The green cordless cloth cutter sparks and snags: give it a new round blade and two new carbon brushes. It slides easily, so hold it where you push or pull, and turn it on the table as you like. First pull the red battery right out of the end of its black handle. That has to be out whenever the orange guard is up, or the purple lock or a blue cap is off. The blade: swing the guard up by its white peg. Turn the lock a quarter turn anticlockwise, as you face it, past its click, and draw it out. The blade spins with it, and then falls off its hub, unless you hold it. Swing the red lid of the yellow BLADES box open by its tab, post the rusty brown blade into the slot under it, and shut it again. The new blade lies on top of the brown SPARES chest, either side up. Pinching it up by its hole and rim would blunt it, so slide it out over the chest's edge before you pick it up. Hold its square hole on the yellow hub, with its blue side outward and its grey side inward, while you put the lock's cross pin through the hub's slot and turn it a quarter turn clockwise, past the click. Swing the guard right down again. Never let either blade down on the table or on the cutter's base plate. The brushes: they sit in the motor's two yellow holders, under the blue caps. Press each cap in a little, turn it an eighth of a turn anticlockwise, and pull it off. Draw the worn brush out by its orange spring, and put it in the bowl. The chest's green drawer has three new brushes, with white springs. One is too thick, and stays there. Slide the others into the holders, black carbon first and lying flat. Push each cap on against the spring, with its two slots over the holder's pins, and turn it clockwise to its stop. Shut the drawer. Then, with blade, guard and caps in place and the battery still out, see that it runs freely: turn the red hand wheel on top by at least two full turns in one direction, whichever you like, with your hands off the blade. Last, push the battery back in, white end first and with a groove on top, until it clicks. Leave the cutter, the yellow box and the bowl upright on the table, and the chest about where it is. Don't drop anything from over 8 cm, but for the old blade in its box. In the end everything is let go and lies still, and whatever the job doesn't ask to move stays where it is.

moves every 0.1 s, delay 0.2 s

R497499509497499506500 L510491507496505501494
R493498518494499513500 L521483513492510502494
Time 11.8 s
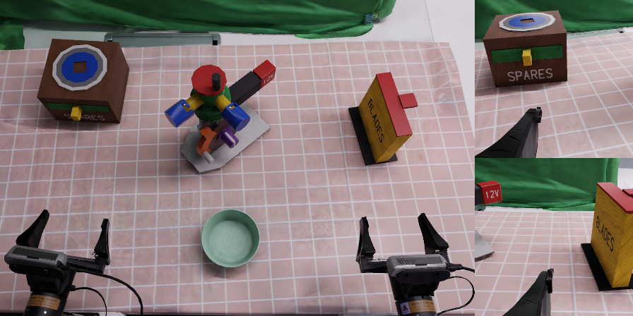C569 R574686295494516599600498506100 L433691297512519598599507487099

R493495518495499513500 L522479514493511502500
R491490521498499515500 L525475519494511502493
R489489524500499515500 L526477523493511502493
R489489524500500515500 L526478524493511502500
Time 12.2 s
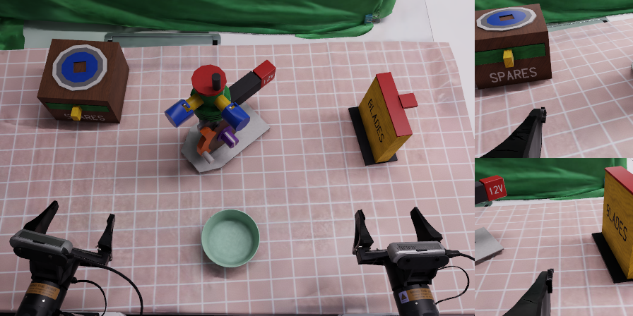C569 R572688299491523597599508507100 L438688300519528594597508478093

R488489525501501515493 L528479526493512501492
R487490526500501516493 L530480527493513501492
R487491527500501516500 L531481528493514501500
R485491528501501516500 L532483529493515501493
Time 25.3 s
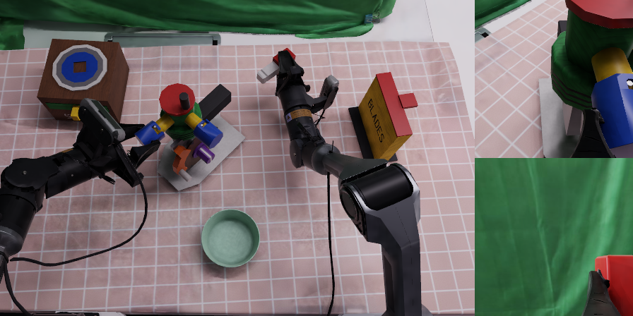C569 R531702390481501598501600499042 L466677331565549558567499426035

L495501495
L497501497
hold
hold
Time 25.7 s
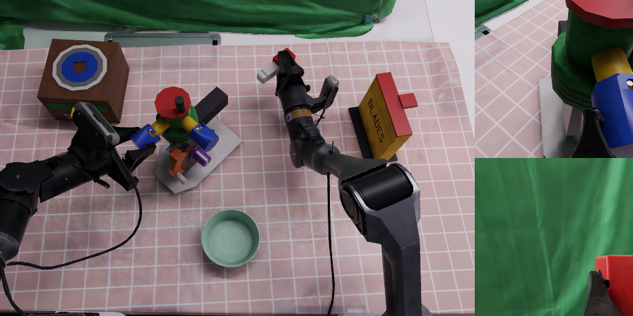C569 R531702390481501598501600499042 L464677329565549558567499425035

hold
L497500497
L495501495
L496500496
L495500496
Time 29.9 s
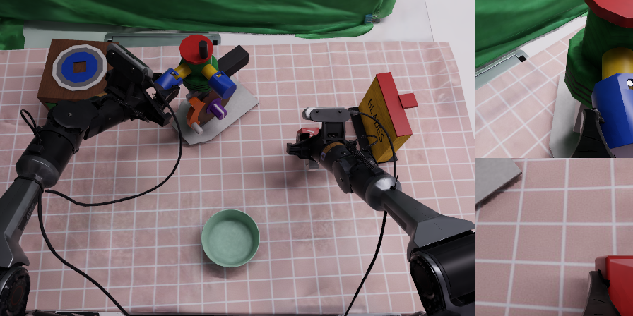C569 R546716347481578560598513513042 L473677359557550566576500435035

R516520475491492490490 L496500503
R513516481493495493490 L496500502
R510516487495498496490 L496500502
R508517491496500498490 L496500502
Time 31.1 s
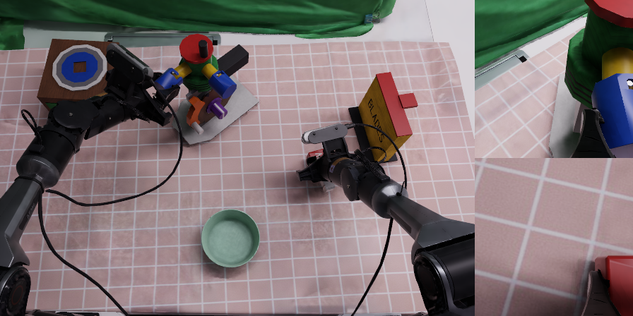C569 R551725338485586549596499529042 L473677359556550566576499435035

R506510494497502500490 L496500502
R505510494497503500490 L496500502
R505510494497503500490 L496500502
R504508496498503500490 L496500502
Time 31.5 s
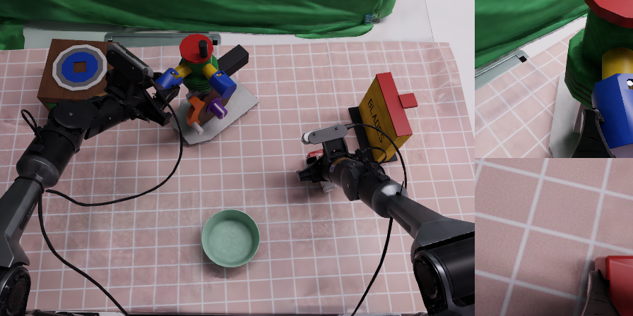C569 R551725338485586549596499530042 L473677359556550566576499435035

R503505498 L496500502
R502502499 L496500502
L496500502
L496500502
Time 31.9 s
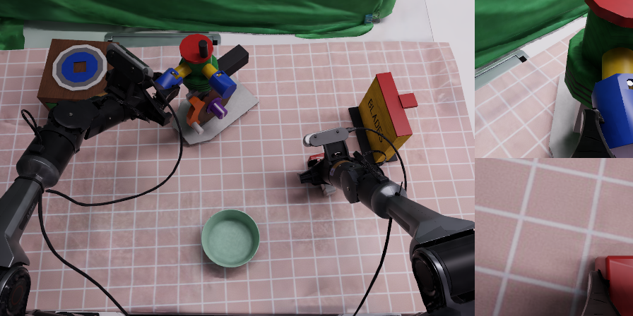C569 R552727337487587548596500527042 L473677359556550566576499435035

L496500502
R500501499499499500527 L496500502500498500524
R500501499499499500527 L496500502500498500524
R500501499500499500523 L496500502500498500520
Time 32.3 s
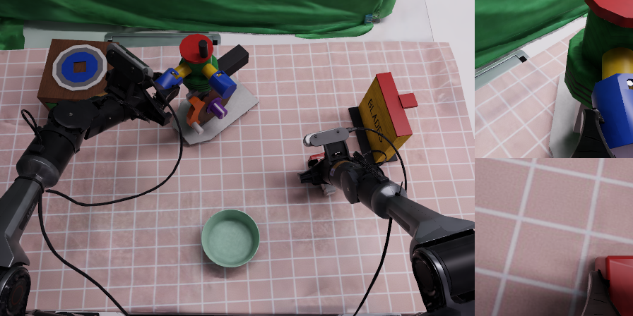C569 R552727337487587548596500527044 L473678359556550566576499435036

L503497496
L504497495501503500500
L504497495501503500500
L504497495501503500500
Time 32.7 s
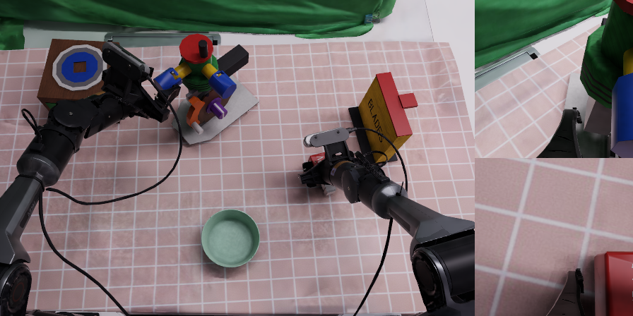C569 R553727336486587548596500528068 L471678361553550568579499439057

L504497496501503500500
L504497496
R502487494500501500500 L495491486
R505475487 L486484477
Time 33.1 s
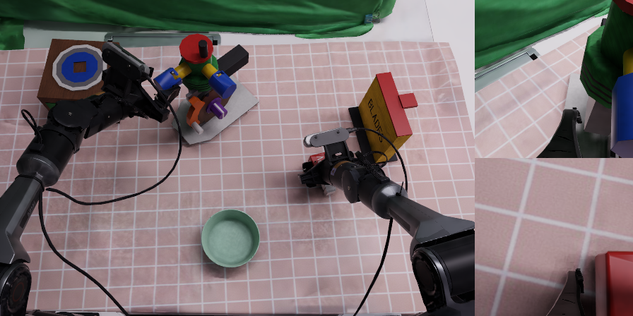C569 R553727336486587548596500528068 L471678361553550568579499439057

R506470484 L483482474499502501500
R509465490499506504500 L478490478499504507494
R513463496498510507500 L472498482498506512494
R512467500498511507500 L475503487498506512500
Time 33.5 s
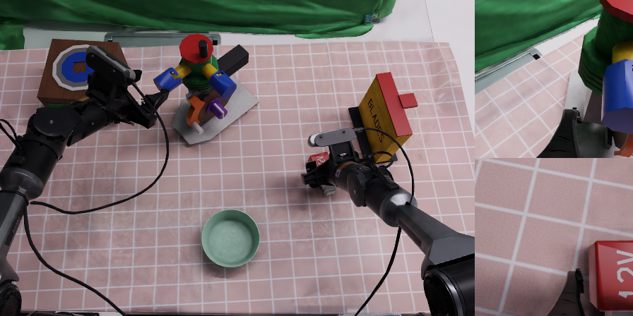C569 R554720334486586549597501526068 L466673355554549569579501438056

R510462506500512510500 L475506494498507514493
R510458509501513513500 L474508501498509517493
R508466508501511511500 L480506503499507514500
R507464508501510511494 L480510509498508515492
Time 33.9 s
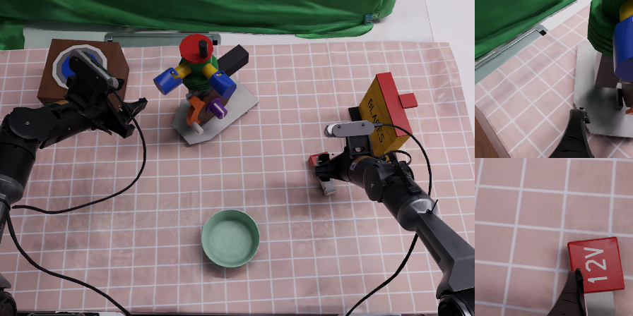C569 R558710333485586549599509514068 L456674352551558564574509433048

R508460508501510512494 L480512514497508516493
R508462507502509511500 L482511514497508514500
R509459507503509512500 L482513518497508515493
R511458507503509513500 L482513522497508516493
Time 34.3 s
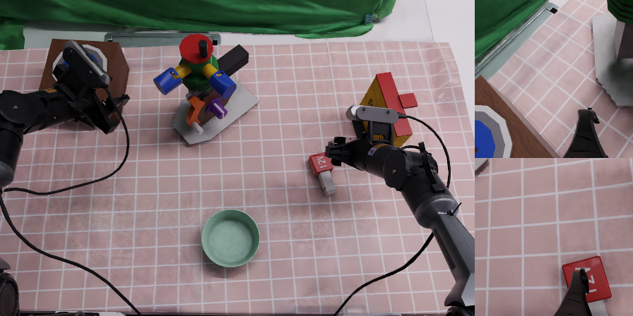C569 R561700336481583552598521501063 L449676355545566560566520428040

R511460507503508512500 L483512521498507515500
R515460507503508512495 L482514521498508516492
R519460507503509512495 L482514523498509517492
R518465506503508511500 L485513520497508515500
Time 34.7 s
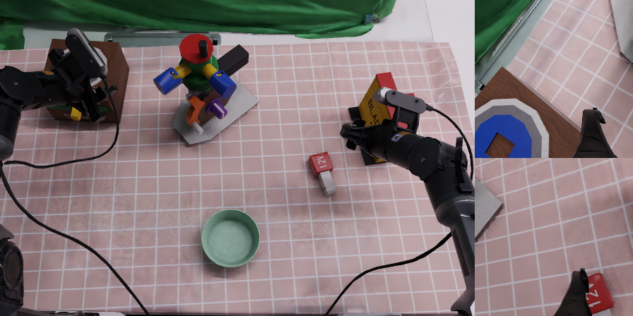C569 R565689339477579557593535490062 L443679361539574555556528422032

R522468506503509512500 L482514519497507516493
R527471507502511513500 L479515519497508518493
R522476506502509510500 L483512516498507515500
R525482507501509511495 L481512516497508516493
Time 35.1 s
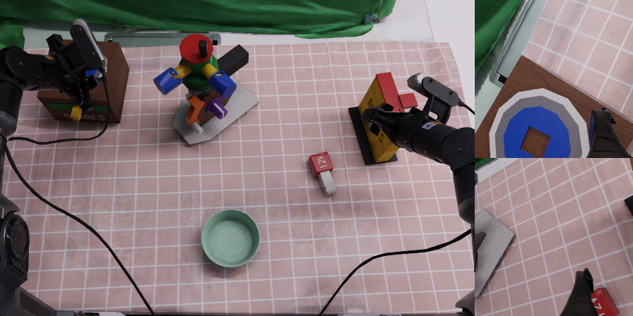C569 R573680341474574562586547479058 L437683368530581551544535418022

R530487507500511513495 L478512517497508518493
R523490505500508510500 L483510513498506514500
R523494506500508512500 L481512515497507516494
R525497507499509514500 L479512519497508518494
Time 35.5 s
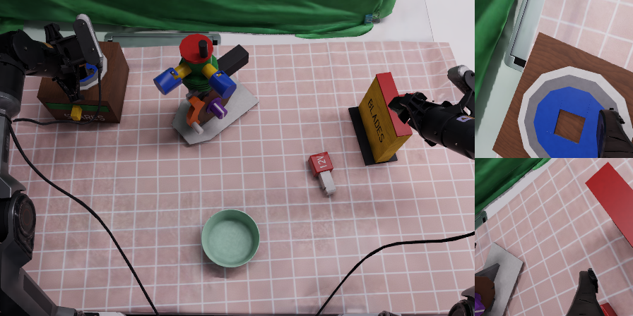C569 R583676344474570566576557469054 L430686373519586547531540414014

R527503508499510517495 L475514525497509521490
R522506508499509517495 L476515525497509521493
R513504506500505514500 L484512519497508517500
R507506506499504514500 L494508510498505510500
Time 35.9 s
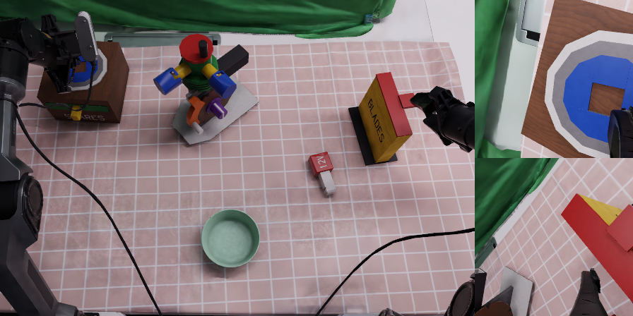C569 R593677346472567569561568459050 L421690380505589545517543411000

R503509506499503514500 L501504504498503505500
R502510506499503514500 L503502502
R499509505499502512495 L504502502
R497508503499501510495 L504502502
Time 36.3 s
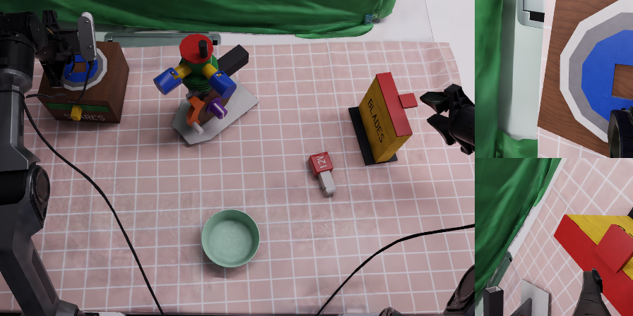C569 R597681348468563571547575454049 L417692383498590543508543410000

R495507502499500509500 L504502502
R495507502499500509500 L504502501
R495507502499500508500 L502501501
R495507502499500508500
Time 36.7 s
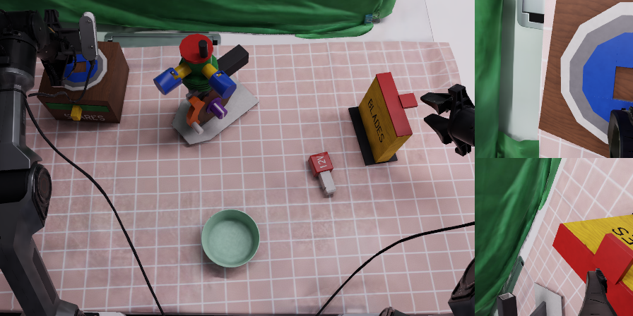C569 R598684350464560571537579451045 L418692384498591542507542410000

R495504500499499506500
R495501499499498504500
R494499499500498503500
R495498499500498502500
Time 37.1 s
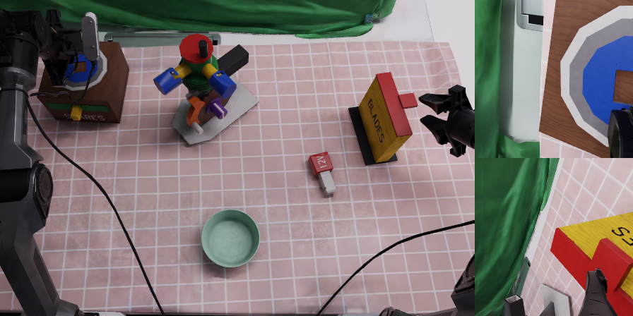C569 R598686351462559571531581450045 L418692384498591542506542409000

R495498499
R495498498
R496499499
R497499499
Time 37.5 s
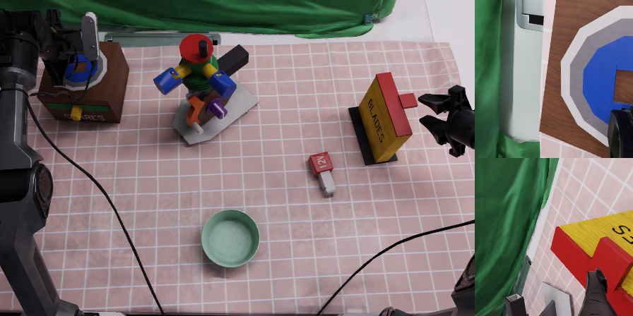C569 R597686351461559571530581450045 L418692384498591542506542409000

hold
hold
hold
hold
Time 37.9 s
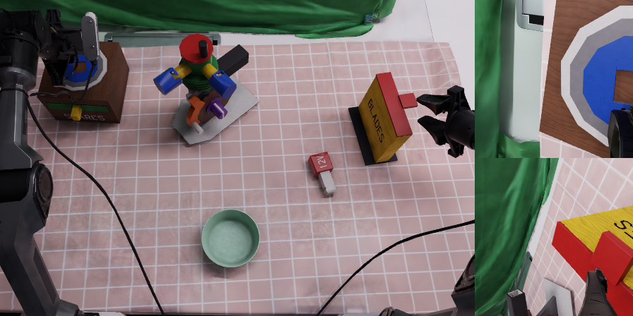C569 R597686350460558571530581450045 L418692384498591542506542409000

R496506508 L502510500
R491512516 L503520500
R489517523 L503525501
R488518526 L503522502
R493511519502501499489 L501518503
R498502513502501498489 L501517502
